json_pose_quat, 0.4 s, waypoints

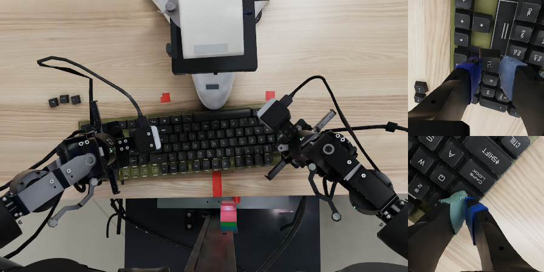R 198 -134 39, 20 17 -96, 70 -71 2, 0. L 196 190 61, 19 -4 -98, -96 -19 -18, 16. Camera 147 -7 853, 7 4 -100, -1 -100 -4
{"right": {"position": [0.198, -0.134, 0.039], "rotation": [0.043, -0.917, -0.377, -0.126], "gripper": 0.000}, "left": {"position": [0.196, 0.190, 0.061], "rotation": [0.045, -0.766, 0.635, -0.089], "gripper": 0.016}}

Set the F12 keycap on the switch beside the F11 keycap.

{"right": {"rotation": [0.043, -0.916, -0.379, -0.124]}, "left": {"position": [0.155, 0.150, 0.061], "rotation": [0.036, -0.780, 0.617, -0.099], "gripper": 0.011}}
